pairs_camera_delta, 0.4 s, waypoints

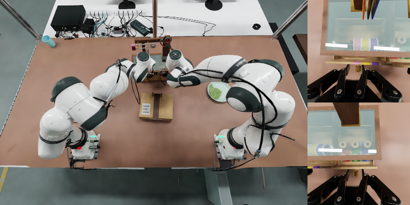R 125 -213 1098, 2 16 99, 100 -7 -1, 44. L -70 -200 1104, -3 16 99, 100 -6 4, 45. Camera 1027, -1 -37 -93

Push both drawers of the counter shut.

R: position x=-3 y=-20 z=+11 rotation rx=-0.5 ry=-0.5 rz=-0.2 | L: position x=+7 y=-24 z=+2 rotation rx=-0.3 ry=+1.7 rz=+0.4 grip=-1
